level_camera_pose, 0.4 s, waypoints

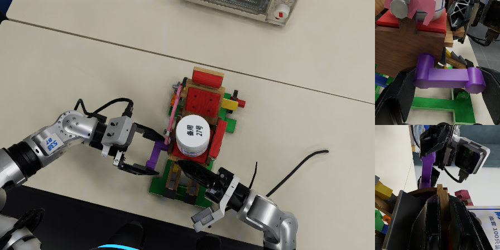R -8 668 102, -86 1 51, -1 -100 0, 8. L -57 688 122, 92 25 -29, -26 -13 -96, 60. Camera 808, 0 97 26, 100 0 0
R498667276414501551499400500008 L486672280592525471474487404060

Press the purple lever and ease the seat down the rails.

R498667276414501551499400500000 L486673281594526476474507404019
